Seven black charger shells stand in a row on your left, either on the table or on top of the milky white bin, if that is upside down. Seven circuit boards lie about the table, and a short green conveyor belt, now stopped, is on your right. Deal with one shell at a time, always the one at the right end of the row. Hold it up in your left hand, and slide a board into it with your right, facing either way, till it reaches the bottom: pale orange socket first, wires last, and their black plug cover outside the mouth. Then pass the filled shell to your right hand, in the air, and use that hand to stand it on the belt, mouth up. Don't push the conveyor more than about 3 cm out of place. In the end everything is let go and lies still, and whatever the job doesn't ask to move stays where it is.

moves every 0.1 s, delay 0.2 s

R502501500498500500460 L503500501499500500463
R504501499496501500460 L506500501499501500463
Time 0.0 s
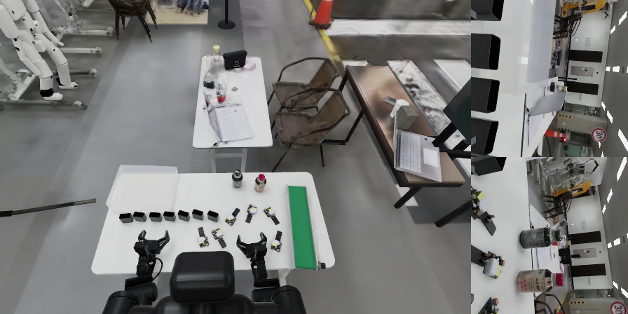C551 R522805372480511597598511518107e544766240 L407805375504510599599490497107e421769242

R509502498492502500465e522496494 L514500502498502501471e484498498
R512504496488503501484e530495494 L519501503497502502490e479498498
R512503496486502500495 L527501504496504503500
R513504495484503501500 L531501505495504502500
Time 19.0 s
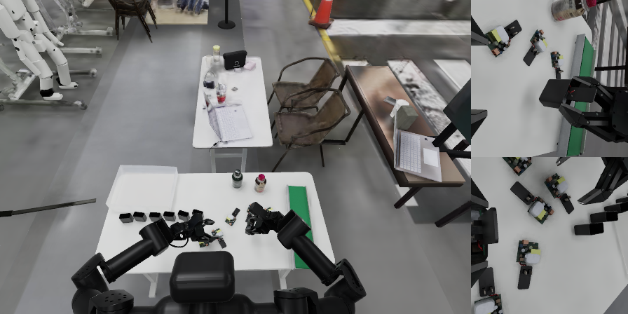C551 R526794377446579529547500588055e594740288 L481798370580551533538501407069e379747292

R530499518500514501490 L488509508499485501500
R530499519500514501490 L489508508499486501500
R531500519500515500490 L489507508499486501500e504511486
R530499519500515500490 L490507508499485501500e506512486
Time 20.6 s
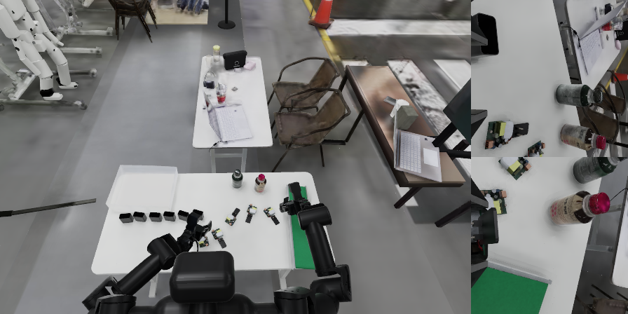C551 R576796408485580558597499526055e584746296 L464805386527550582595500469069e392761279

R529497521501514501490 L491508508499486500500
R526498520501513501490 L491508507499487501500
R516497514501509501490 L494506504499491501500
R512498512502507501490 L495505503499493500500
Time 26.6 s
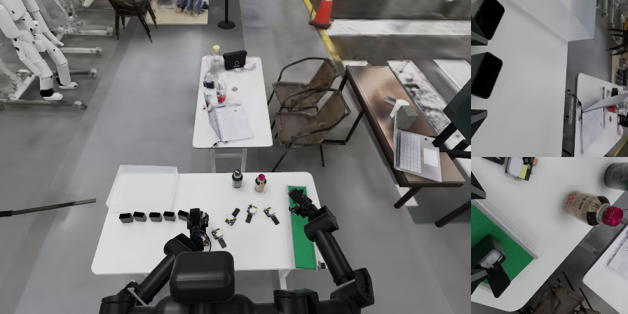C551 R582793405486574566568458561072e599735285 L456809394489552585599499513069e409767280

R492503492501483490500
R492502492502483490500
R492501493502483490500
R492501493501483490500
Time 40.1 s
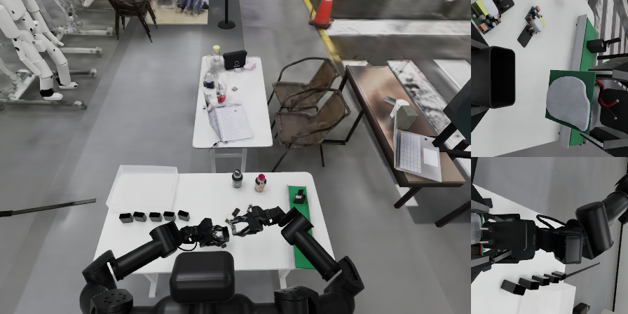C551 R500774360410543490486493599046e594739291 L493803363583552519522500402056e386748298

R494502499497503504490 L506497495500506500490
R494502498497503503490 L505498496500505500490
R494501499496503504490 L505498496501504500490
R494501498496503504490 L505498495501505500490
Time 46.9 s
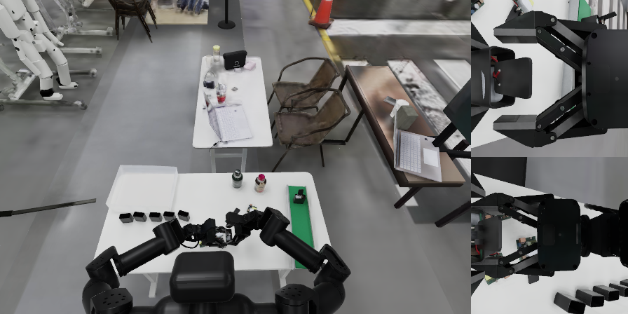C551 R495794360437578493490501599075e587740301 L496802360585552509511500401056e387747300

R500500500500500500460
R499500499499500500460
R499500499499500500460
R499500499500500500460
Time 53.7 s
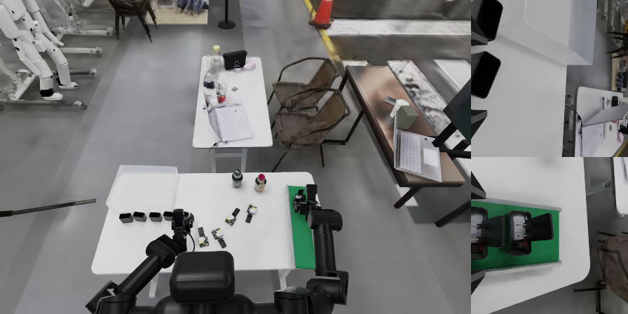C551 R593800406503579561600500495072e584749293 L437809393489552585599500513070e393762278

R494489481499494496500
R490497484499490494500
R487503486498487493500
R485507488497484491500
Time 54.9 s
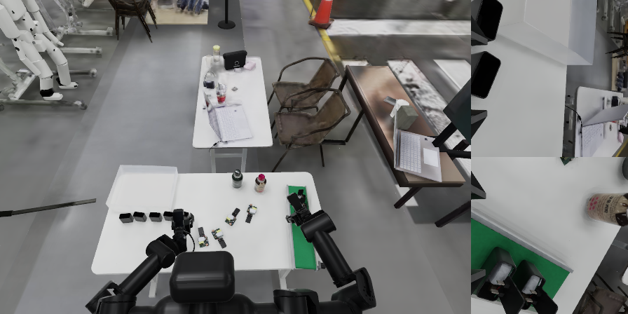C551 R579800393495583555582472549072e599735285 L437809393489552585599500513070e393762278

R483503506498482490500
R483504506498483491500
R483504507498483491500
R485505506498483491500
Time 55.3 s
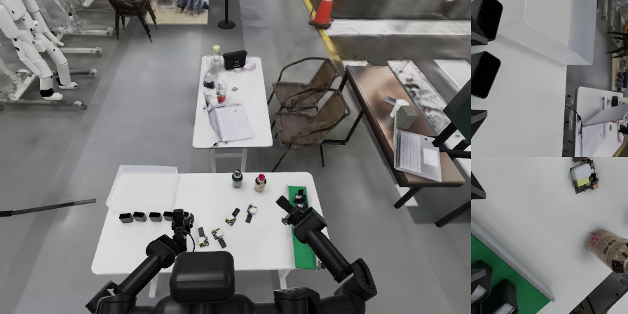C551 R572802394493585552562463569072e600731290 L437809393489552585599500513070e393762278

R485504506498483491500
R485505506498483490500
R484504507498483490500
R482505506497483491500
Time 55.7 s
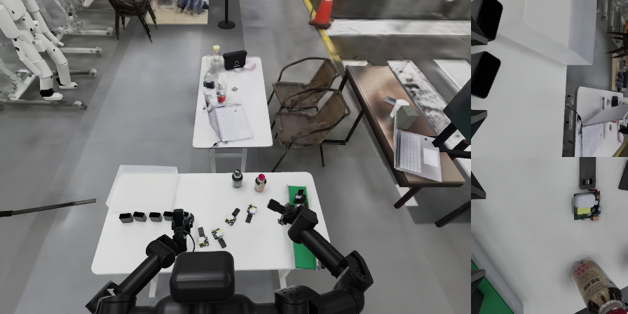C551 R566804396493588548538458583072e599730295 L437809393489552585599500513070e393762278

R483504507498484491500
R483505507498483491500
R483505507498483491500
R484504507498483491500
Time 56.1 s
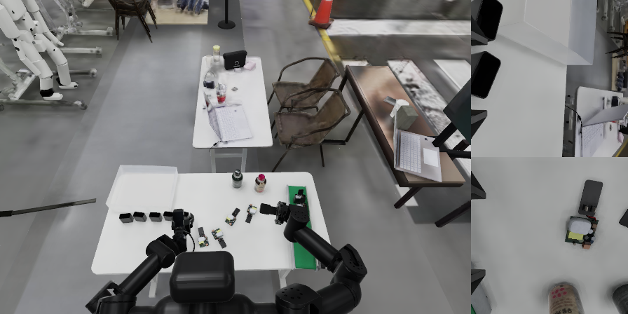C551 R559807397494590543510458590072e596729300 L437809393489552585599500513070e393762278

R483504507498483491500
R484504507498483491500
R484504507498484491500
R485504507498484491500
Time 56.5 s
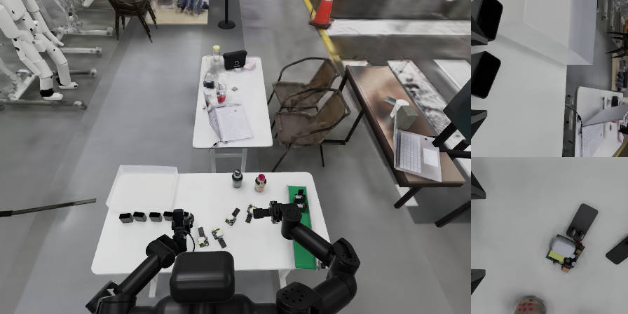C551 R552809398496592539481461590072e593729305 L437809393489552585599500513070e393762278

R484504507498483491500
R484504508498483491500
R484503508498483491500
R484503508498483490500
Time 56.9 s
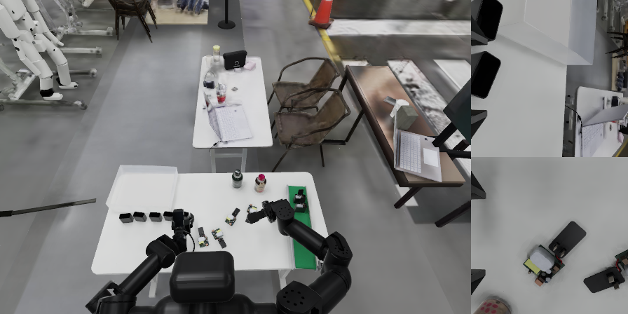C551 R546812400499593535455468583072e588728311 L437809393489552585599500513070e393762278

R485503508498483490500
R484503508498483491500
R485503508498484491500
R484503508498484491500
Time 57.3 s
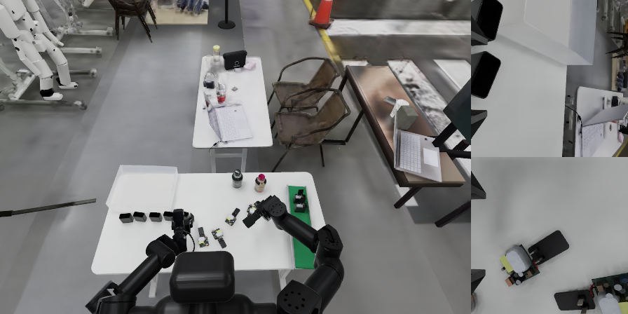C551 R539814402503594533432478570072e582727317 L437809393489552585599500513070e393762278

R484503508499484491500
R491501506500490494500
R493500505499492495500
R493501506499490494500
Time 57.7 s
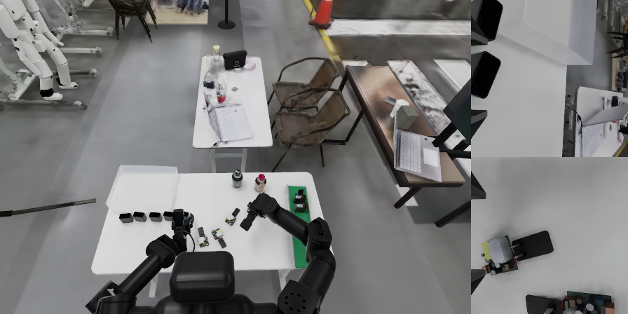C551 R533816403507594532417488554072e575726323 L437809393489552585599500513070e393762278

R490500506499490495500
R493500505500494497500
R495499505500495497500
R494500504500493496500
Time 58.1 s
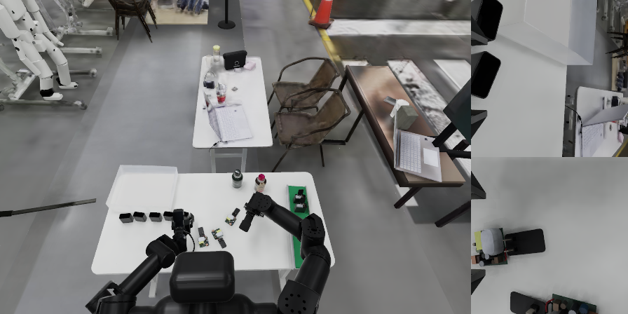C551 R530817404509594532411494544072e571725326 L437809393489552585599500513070e393762278

R493499505500493496500
R493500505499493496500
R496499505500496497500
R499498504
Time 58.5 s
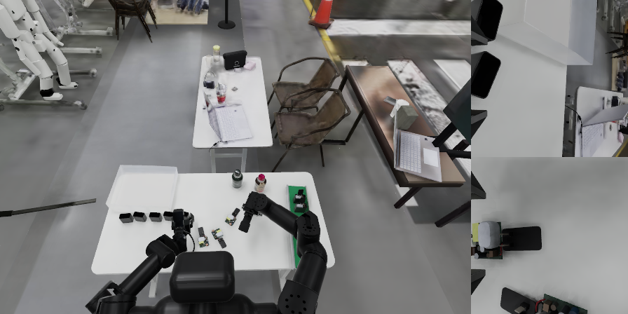C551 R528818404511594531406500535072e567725328 L437809393489552585599500513070e393762278

R501498502
R500498502
R500498502
R501498502
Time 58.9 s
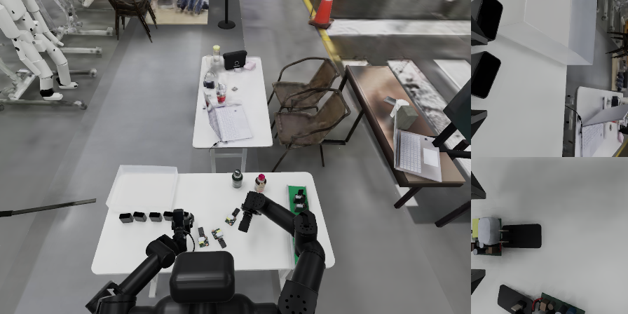C551 R528818405512594532406500534072e566725328 L437809393489552585599500513070e393762278

hold
hold
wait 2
R500500500500500500490 L500513499
R500501500500500500490 L499525497
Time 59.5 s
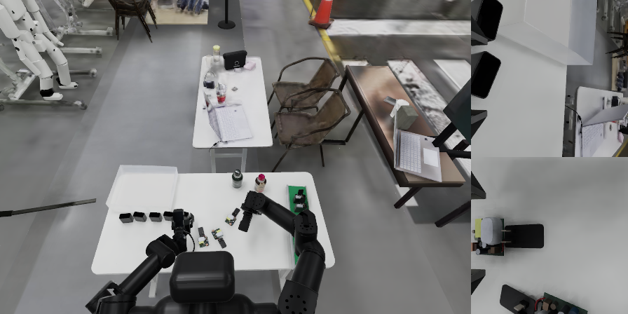C551 R528818405512594532406501534072e566724329 L437809393489552585599500513070e393762278

R499501500500500500493 L500531500
R499502500 L500530506
R499502500 L499520511
R500503499 L499511513
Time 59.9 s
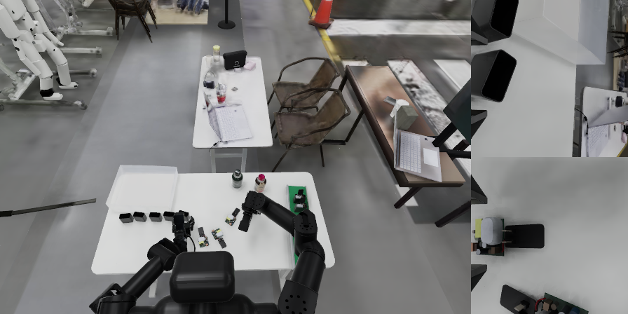C551 R528818406512594532406501534063e566724329 L437820393489552585599500513070e396763278

R499503499 L499503512
R500503499500499501500 L500500509
R500503498 L503498505501503500500
R501504498 L506498501501505500500
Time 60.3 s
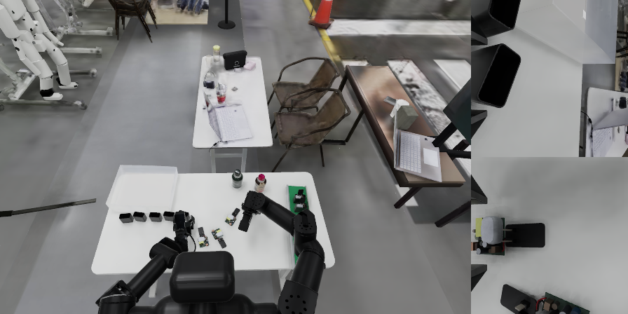C551 R527818406511594533406500534063e565724329 L436824397489552584599500513070e399764280

R501504498 L504498499501507501500
R500504497 L504498499501509501500
R499505497 L503498499500510500500
R499505497 L503498499500511500500
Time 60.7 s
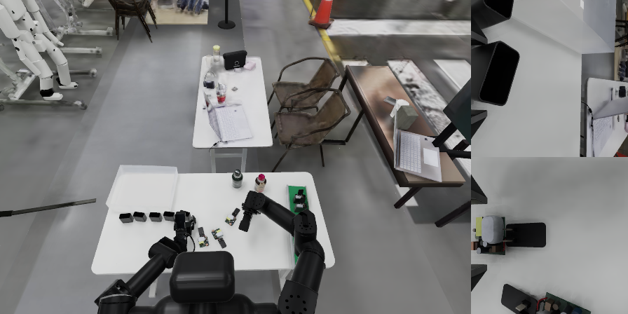C551 R528818406511594533406500534063e565724329 L438824397497552586600500503070e397763281

R499505497 L502497499501512501500
R499505497 L502498498501513501500
R499505497499499500500 L501498498501515500500
R500505497 L499497499501516501500
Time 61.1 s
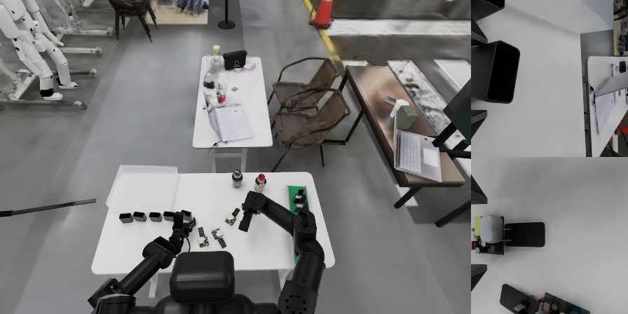C551 R527819406511594533406500533063e565725329 L441824395516552584598499482070e391760281

R500508497 L496497501501509501500
R500511498 L496498503
R499512497 L500499502
R500511496 L500499503
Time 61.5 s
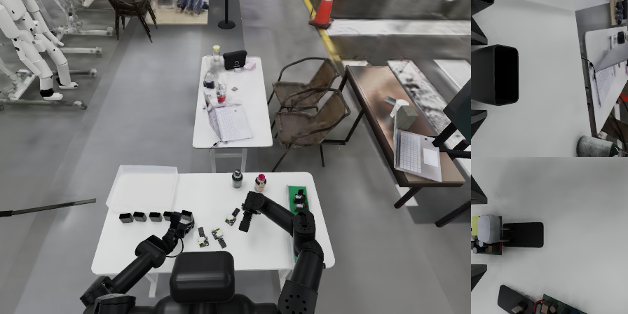C551 R527821406511594533406500533063e564725329 L440823395525552582596500472070e387757282

R499511496 L501498503
R500512497 L501498503
R499510497 L501498502
R500506496 L501499501
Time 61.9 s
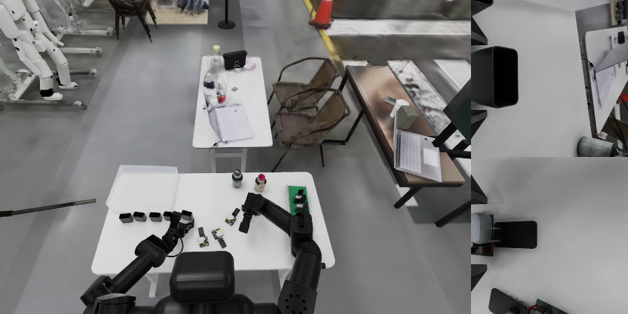C551 R527824406511594533406500533063e563726329 L440823396524552582596500472070e387757282

R500504496 L501499501
R500504497 L501499501
R500504497
R500503497
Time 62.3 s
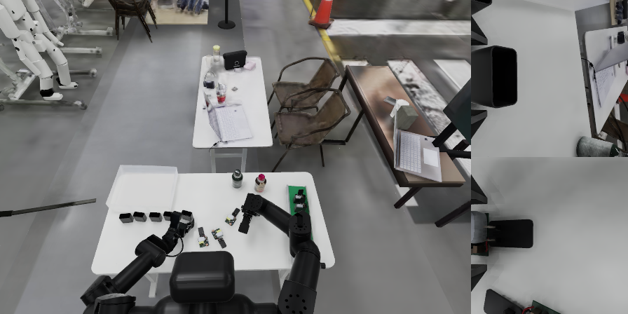C551 R527824406511594533406500533063e562727329 L440823396524551582596500472070e388757282

R500502498
hold
hold
hold
